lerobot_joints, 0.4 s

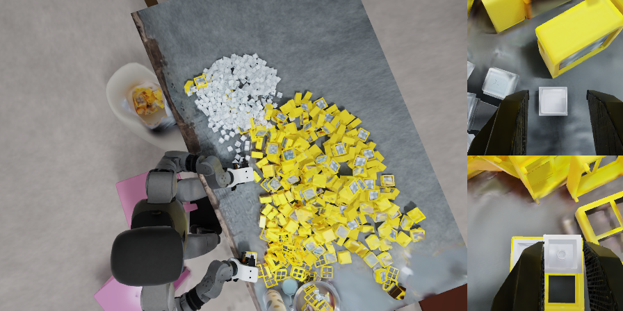R joints -9 -36 25 -27 71 37 -59, 265 -144 42, 68 -6 -73, -9 -100 0, 17. L joints -3 23 5 -33 -80 70 65, 240 175 44, 56 10 -82, 18 -98 0, 28. Camera 197 158 1062, 0 9 -100, 100 1 0
{"right_j1.pos": -8.8, "right_j2.pos": -35.8, "right_j3.pos": 25.3, "right_j4.pos": -26.7, "right_j5.pos": 71.1, "right_j6.pos": 36.6, "right_j7.pos": -58.7, "right_grip.pos": 21, "left_j1.pos": -3.2, "left_j2.pos": 23.3, "left_j3.pos": 4.6, "left_j4.pos": -32.9, "left_j5.pos": -79.6, "left_j6.pos": 70.1, "left_j7.pos": 65.1, "left_grip.pos": 34}

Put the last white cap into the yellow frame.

{"right_j1.pos": -8.6, "right_j2.pos": -35.8, "right_j3.pos": 25.3, "right_j4.pos": -26.9, "right_j5.pos": 70.9, "right_j6.pos": 36.7, "right_j7.pos": -59.6, "right_grip.pos": 14, "left_j1.pos": -3.2, "left_j2.pos": 23.3, "left_j3.pos": 4.1, "left_j4.pos": -32.7, "left_j5.pos": -79.6, "left_j6.pos": 69.9, "left_j7.pos": 65.1, "left_grip.pos": 34}
